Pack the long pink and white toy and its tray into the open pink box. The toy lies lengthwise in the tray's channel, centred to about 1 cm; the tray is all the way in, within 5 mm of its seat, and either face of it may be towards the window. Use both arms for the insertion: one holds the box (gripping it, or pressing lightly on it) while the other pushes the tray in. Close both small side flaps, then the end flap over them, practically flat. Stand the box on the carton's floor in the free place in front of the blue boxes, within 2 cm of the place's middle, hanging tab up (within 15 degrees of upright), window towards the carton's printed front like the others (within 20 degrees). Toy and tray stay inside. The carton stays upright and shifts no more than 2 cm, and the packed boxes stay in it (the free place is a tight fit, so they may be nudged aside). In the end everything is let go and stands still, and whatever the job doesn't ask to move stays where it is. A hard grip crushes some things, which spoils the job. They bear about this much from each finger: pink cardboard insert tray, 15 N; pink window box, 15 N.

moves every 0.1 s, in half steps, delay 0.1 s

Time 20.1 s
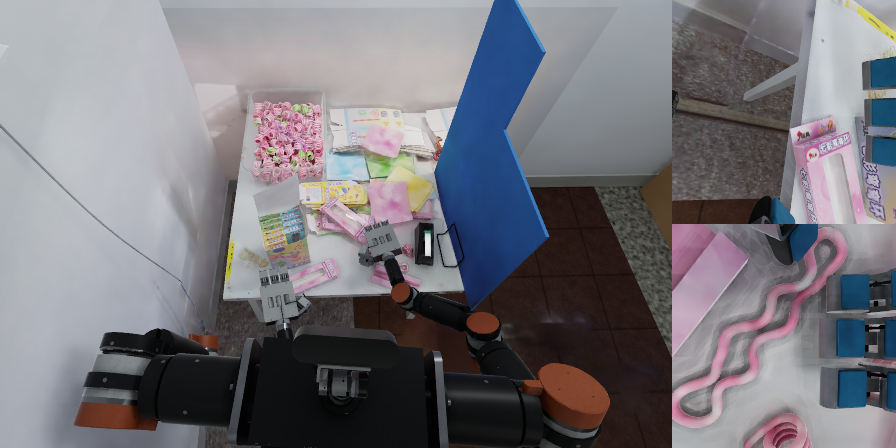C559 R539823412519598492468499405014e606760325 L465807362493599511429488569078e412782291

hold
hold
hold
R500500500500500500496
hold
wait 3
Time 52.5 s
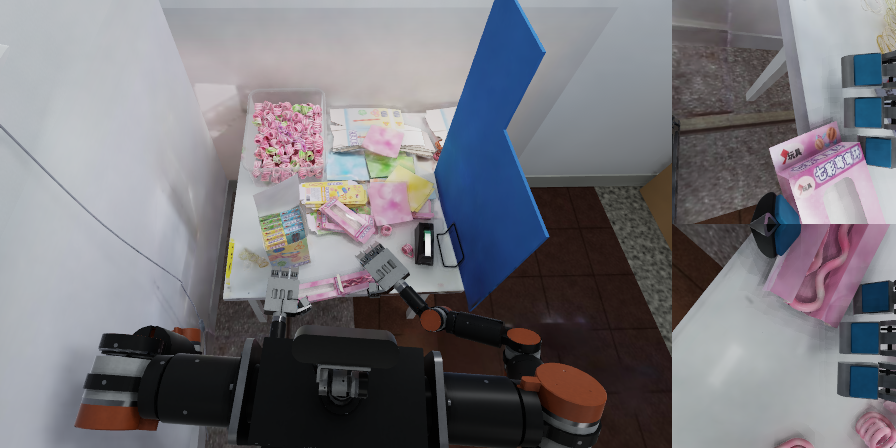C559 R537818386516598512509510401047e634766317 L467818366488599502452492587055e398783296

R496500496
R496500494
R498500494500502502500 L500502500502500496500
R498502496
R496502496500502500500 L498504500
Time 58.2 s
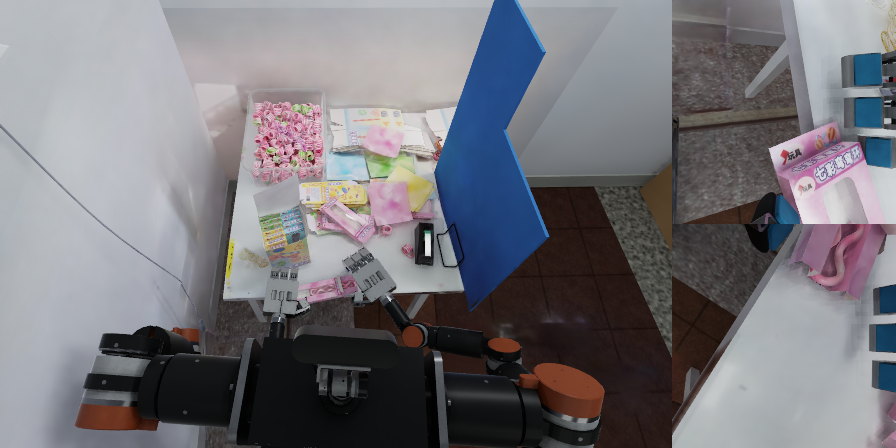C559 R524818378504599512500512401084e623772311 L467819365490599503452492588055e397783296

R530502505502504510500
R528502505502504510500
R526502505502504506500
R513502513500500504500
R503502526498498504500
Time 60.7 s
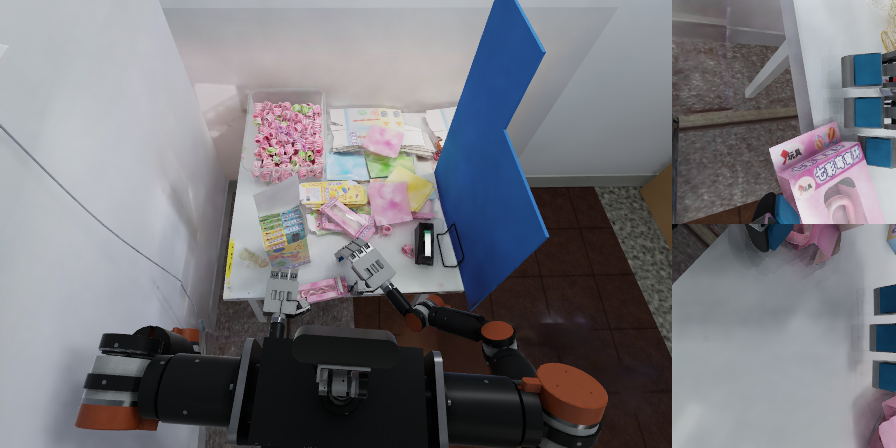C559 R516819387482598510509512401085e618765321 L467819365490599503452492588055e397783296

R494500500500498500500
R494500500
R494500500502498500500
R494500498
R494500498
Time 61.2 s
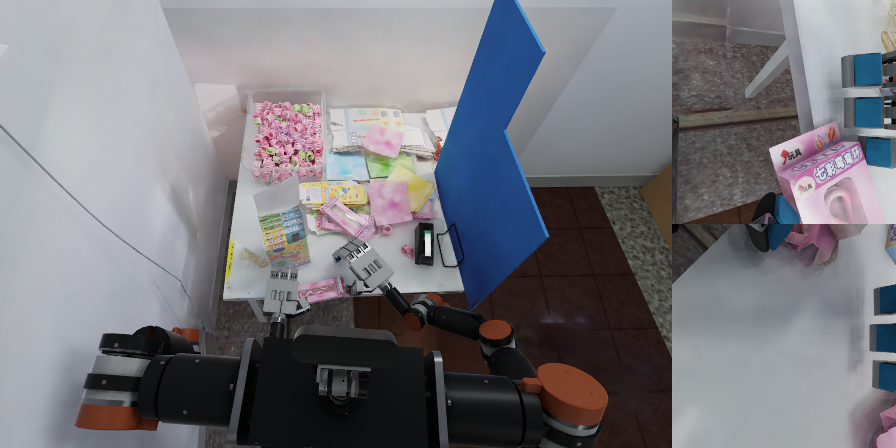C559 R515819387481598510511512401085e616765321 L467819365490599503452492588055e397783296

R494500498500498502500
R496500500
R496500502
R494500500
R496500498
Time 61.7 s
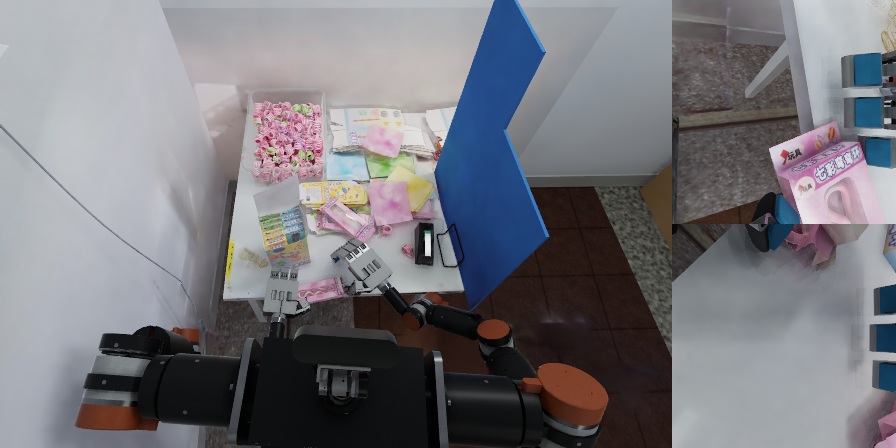C559 R513819387480598510512512401085e615765321 L467819365490599503452492588055e397783296

R496500498
R496500500
R496500500500498500500
R496500498
R496500500
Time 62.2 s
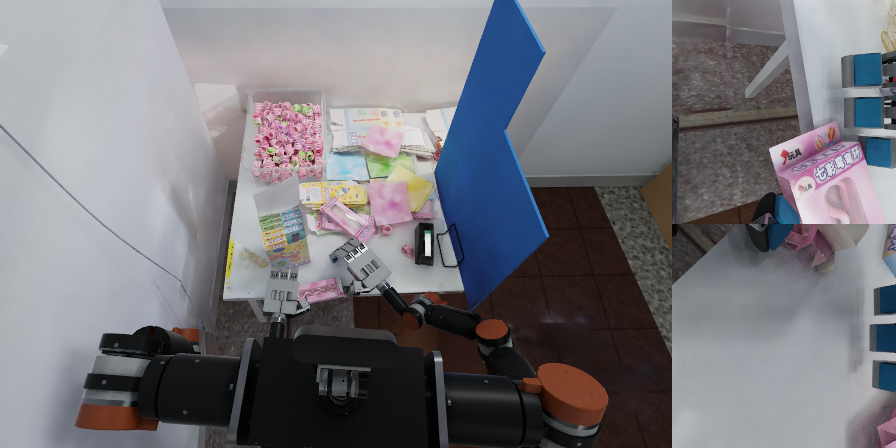C559 R512819386480598509512512401085e614765321 L467819365490599503452492588055e397783296

R496500500
hold
hold
hold
hold
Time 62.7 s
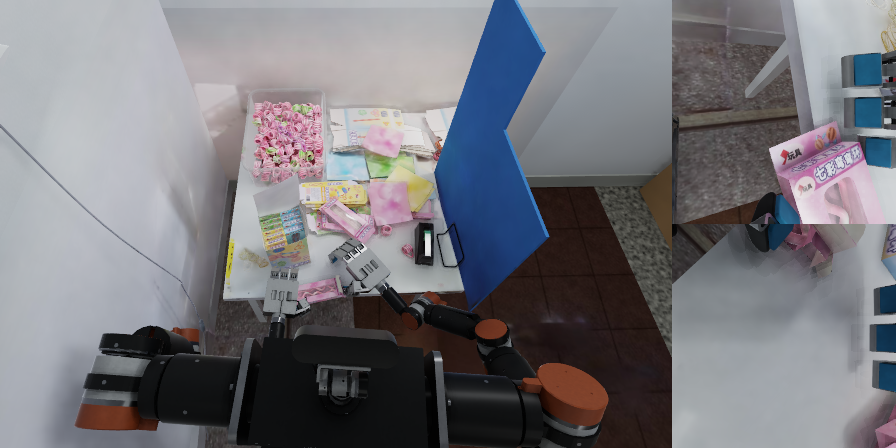C559 R512819386480598510512512402085e614764322 L467819365490599503452492588055e397783296

R510496502
R518492505
R520484505498500502505 L506494502502500496500
R516476501496500502505 L512490501502500490500
R514474503494502502500 L512488501502502490500
R514474503494502502500 L512488501502502492500
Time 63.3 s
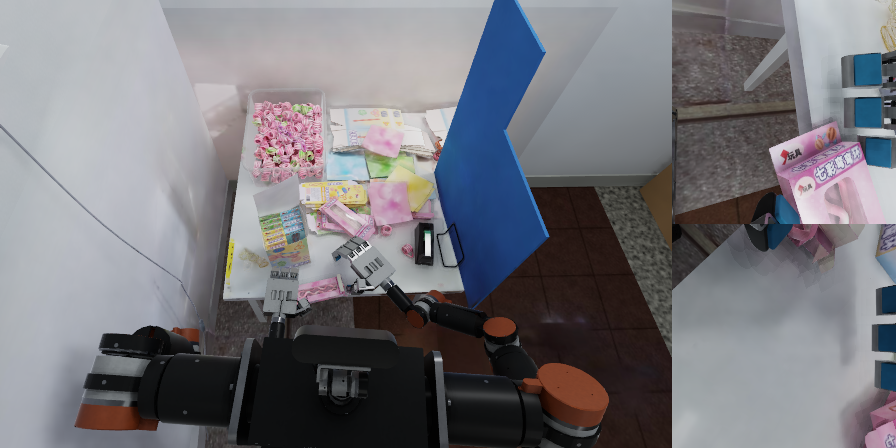C559 R515815387479598507512510401087e620763323 L469818365495600504452494588055e397783296

R512480501496500502500 L510492500502500494500
R512482501494500502505 L512492499502500492500
R512478501494502500505 L514488499502500490500
R514474501494502502500 L512488501502500492500
R514474499494502502500 L514488501504502492500
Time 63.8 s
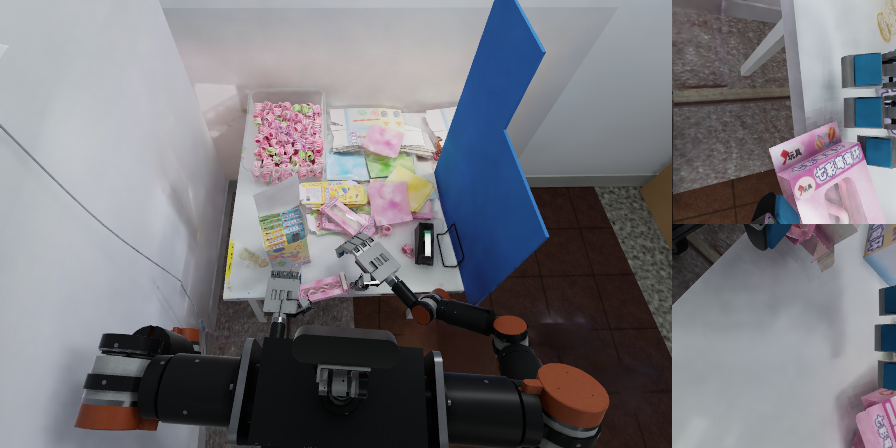C559 R518809387478597502511505401091e626762324 L472815365503600505452496588055e397783296

R512482501496502500500 L510490500502502492500
R508482502496500502500 L508492500502500494500
R510480502496500502500 L510492502502500494500
R512480501494502502500 L512492501502500492500
R510482502 L510492500502500492500
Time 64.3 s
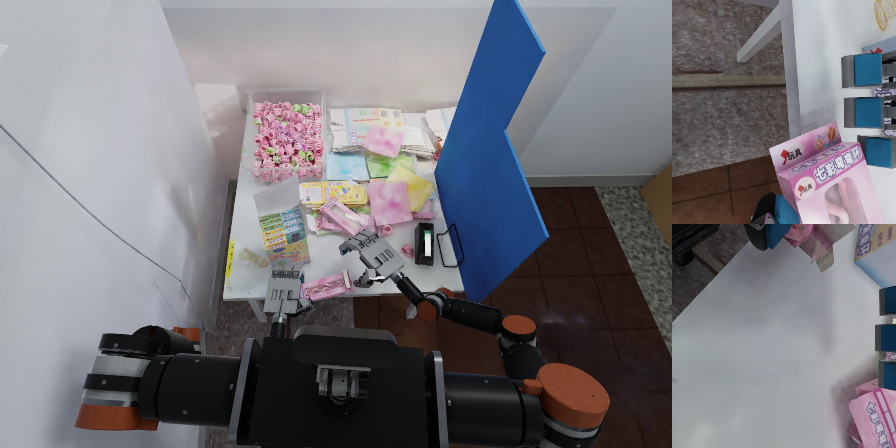C559 R521804387476597498510500401091e631761324 L475812365510599507453498588055e397783297

R508484502496500502500 L508492500
R508486500 L508492502502502496500
R506488502 L506494502
R506490502498502500507 L504496500502500496500
R506490500496502500507 L506496500
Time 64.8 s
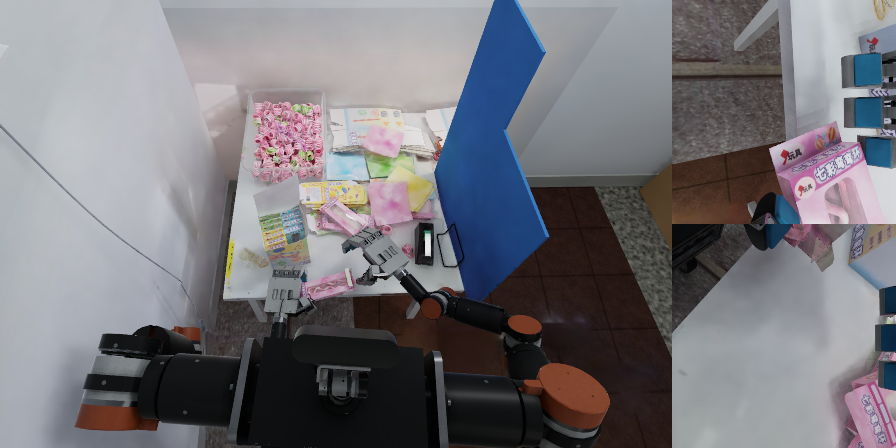C559 R523800387475597496510498401093e634760324 L477810366515599509453499588055e397783297

R504490500 L506496500500500496500
R506490502 L506496500
R506490500498500502500 L504496500500500498500
R504492500 L504496500502500498500
R504494502 L504496500502500496500
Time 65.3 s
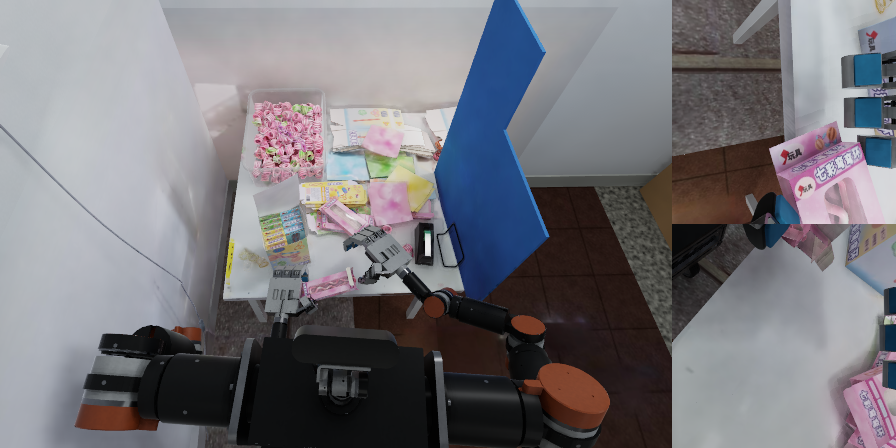C559 R525798387475596493509496401096e636760323 L479809366518598509453500588055e398783297

R504494502498500500500e502508492
R502494500e502508492 L502498500
R502494500 L502498500
R502496500 L502498500500500498500
R502496500498500500500 L502498502
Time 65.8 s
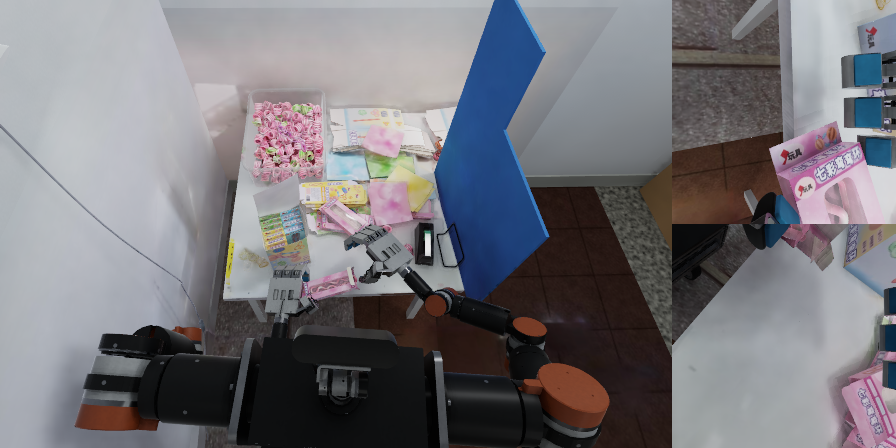C559 R525796387474596492510495401097e636760322 L479809365519598510453501588055e398783297

R502496500 L502498502
R502494502 L502498500502500498500
R504494502 L504498500
R504496500498502500500 L502498500
R502496500 L502496500500500498500
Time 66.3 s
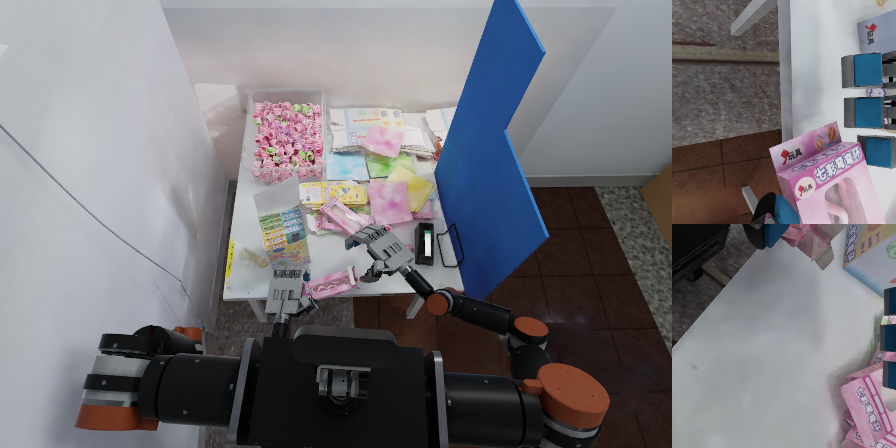C559 R526795387474596491509493401097e637760322 L480808366521597510453501588055e398783297

R500494500
R502494500 L502498500
L502498500500500498500
hold
hold
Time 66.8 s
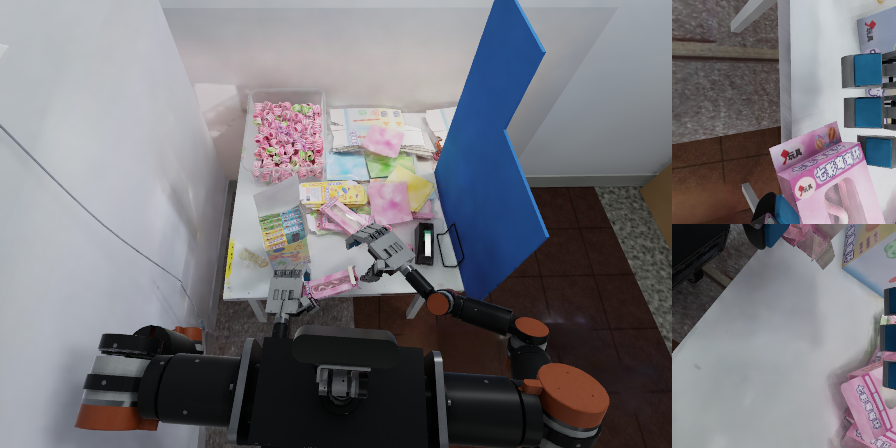C559 R526794387474596491509493401097e637760322 L480808366522597510454501589055e398783297

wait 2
R500502500498500502500
R498504502
R498504502
R496502500500498502500
R496504500
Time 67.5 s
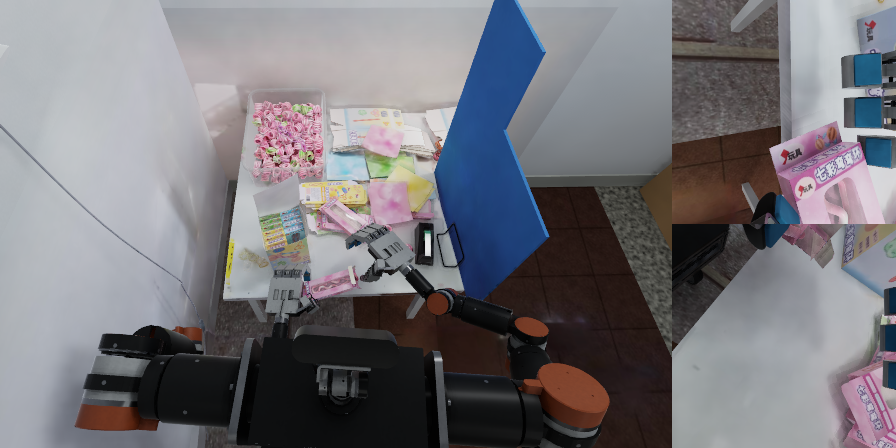C559 R526795387473596490509492401097e637760322 L481808366522597510454501589055e398783297

R496504500
R496504500
R496504500498498502500
R496504500
R496504502
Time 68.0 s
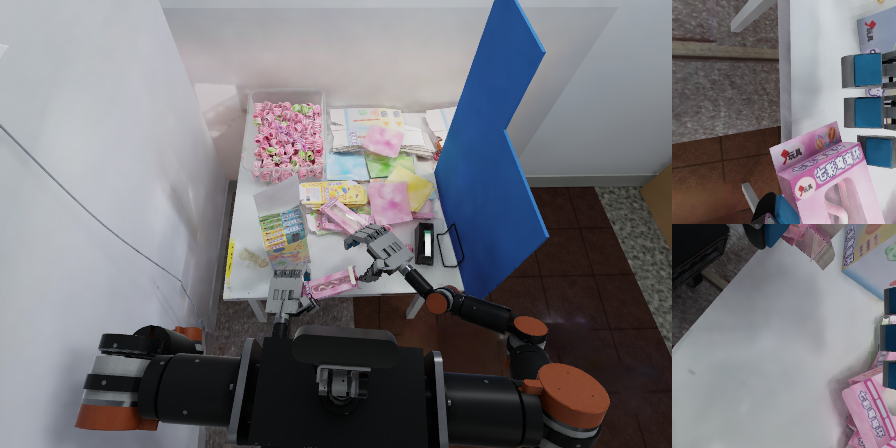C559 R525796387472595489510492401097e637760323 L480808366522597510454501589055e398783297

R496504500498500502500
hold
hold
hold
hold
hold
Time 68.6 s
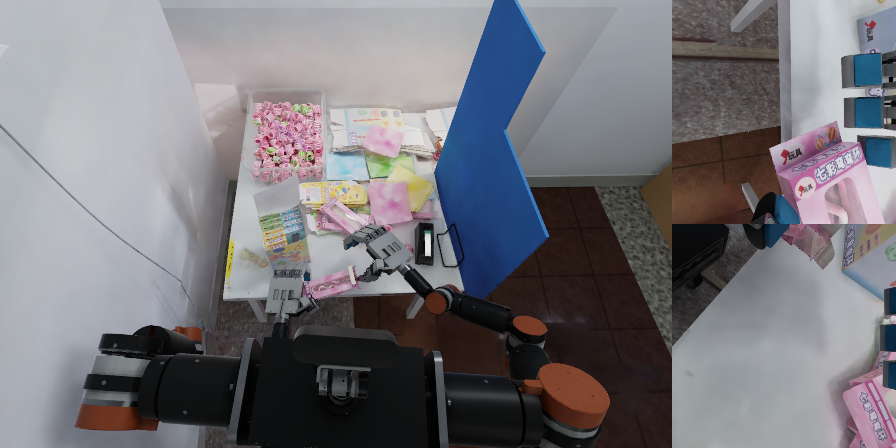C559 R525796388472595489510491401097e636760323 L480808366522597510454501589055e398783297

R498500500
R496502498
R494502498
hold
R498500500
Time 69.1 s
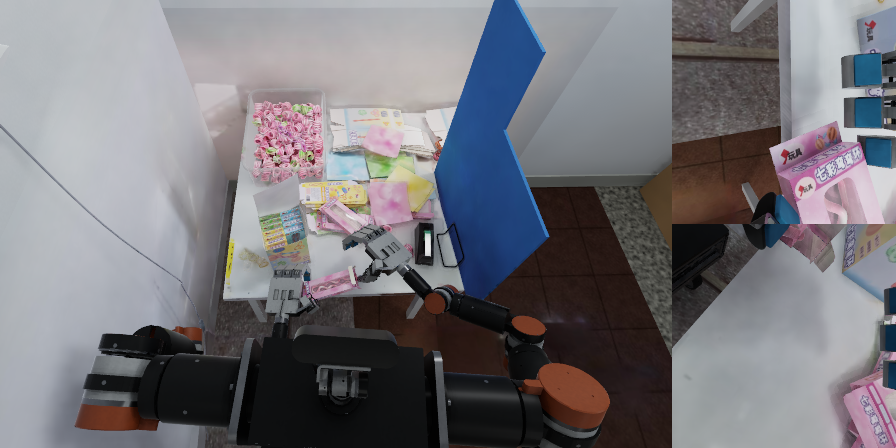C559 R524796387472595489511491401097e635760323 L481808366522597510454501589055e398783297

R496502500
R496502498
hold
R496500500
R494500500
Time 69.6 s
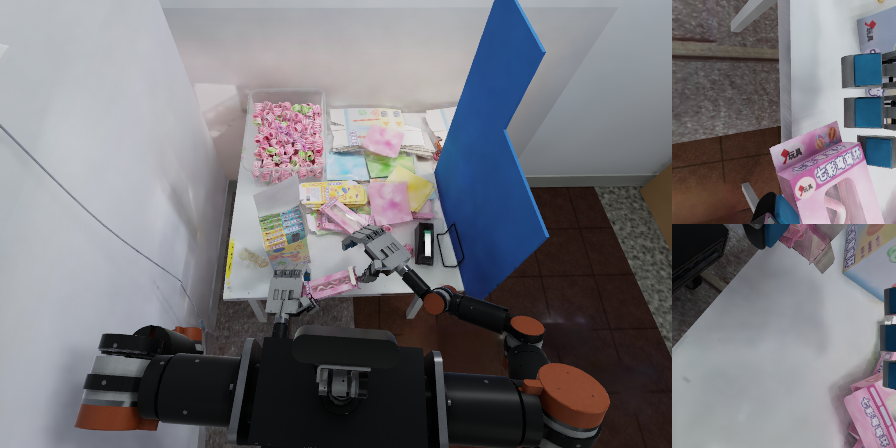C559 R523797387472595489510491401097e635760323 L481808366522597510454501589055e398783297

R496502498
hold
R498500500
R496500500
R494502498
R496502498
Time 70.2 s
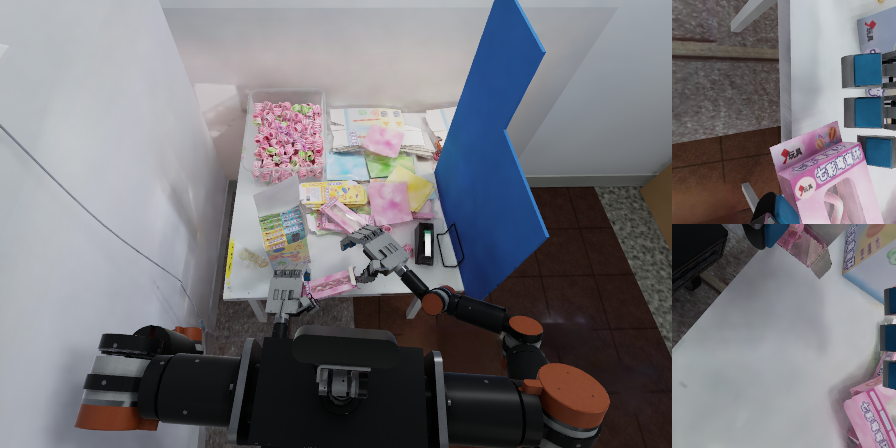C559 R522797387472595489510491401097e634760323 L480808366522597510453501589055e398783297

R500500500
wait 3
R512498497
R524496495
R530496495500502502500
R528496495
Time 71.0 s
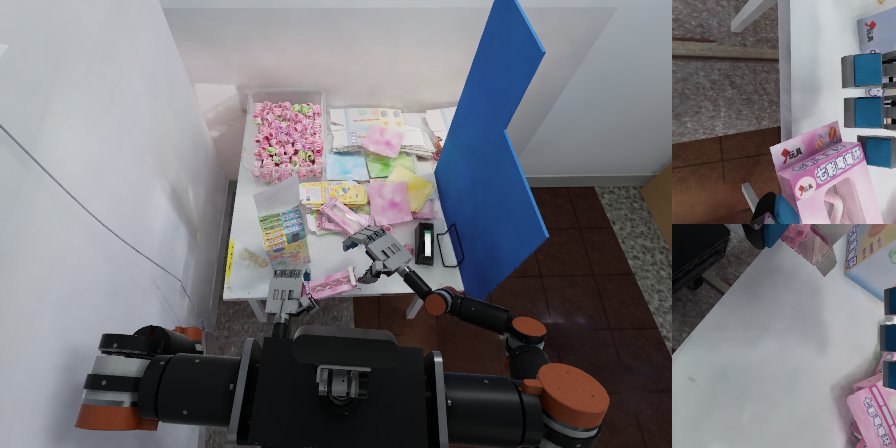C559 R525797386471595489510491401097e636761322 L480808366522597510453502588055e398783297

R519496485502506496500
R515496477504510490500
R509496472502510490500
R509496474501510488500
R507496474499512488505
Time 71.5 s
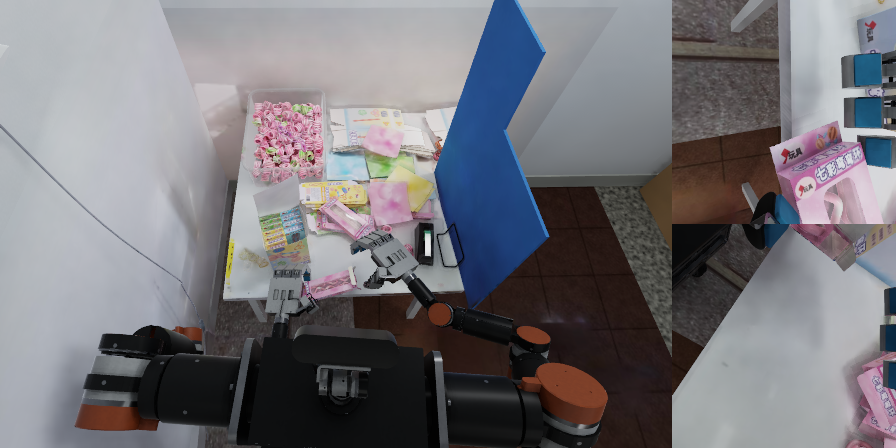C559 R530796382479597494502494400097e639764317 L480808366522597510453502588055e398783297

R507496472501512488505
R507496470501510488500
R507498472501510488500
R495500478502506492500
R485502483500504496500
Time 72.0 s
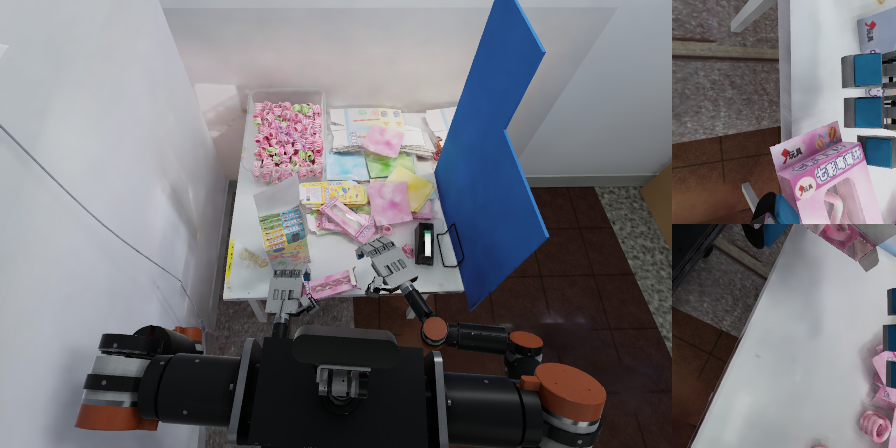C559 R532795375490599497491497400100e635768315 L480808366522597510453502588055e398783297

R479504489
R476506493
R484504503504496502494
R492500508506492502494
R499502512508492500488
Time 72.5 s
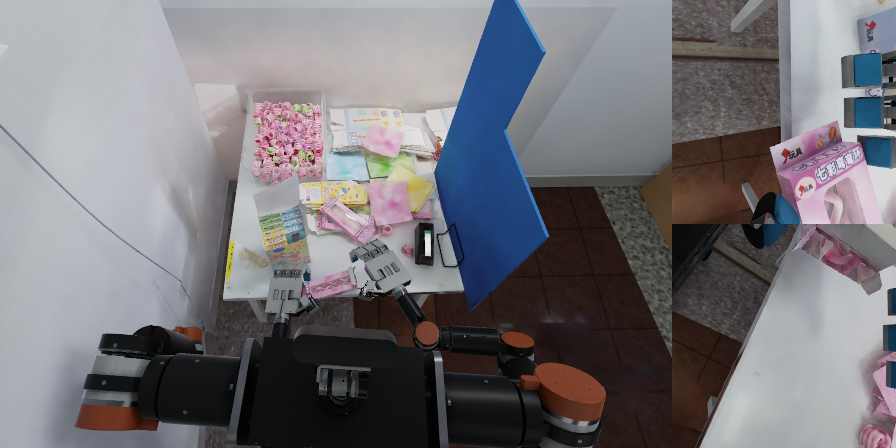C559 R527796373490600499492498400098e631769315 L480808366522597510453502588055e398783297

R497500514508494502488
R495502512506490500488
R495504512506486500488
R495502512504488500488
R495504512504488498488
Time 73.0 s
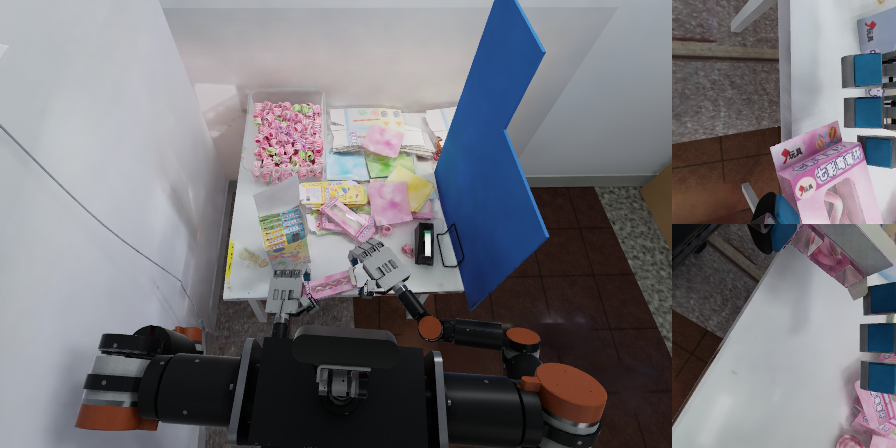C559 R526796376489599503502504400065e634766317 L480808366522597510453502588055e398783297

R505500514500494504505
R517496515496502506500
R515496511494504504500
R505498512494500508529
R501500514494498510529
